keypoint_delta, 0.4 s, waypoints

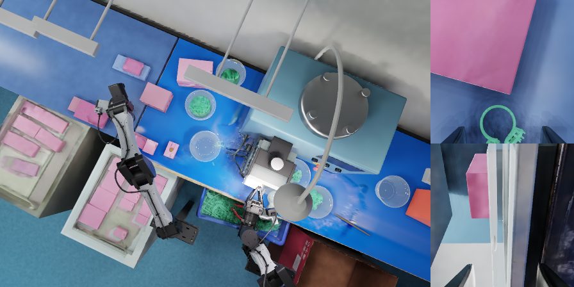R 172 1026 -83, 29 2 96, 1 100 -2, 36. L -445 1155 247, -51 86 6, 13 1 99, 43. Camera 1174, 0 100 10, 100 0 0

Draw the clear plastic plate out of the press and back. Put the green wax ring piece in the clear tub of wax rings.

R502500506499511500499488500 L497506500503503494504503505
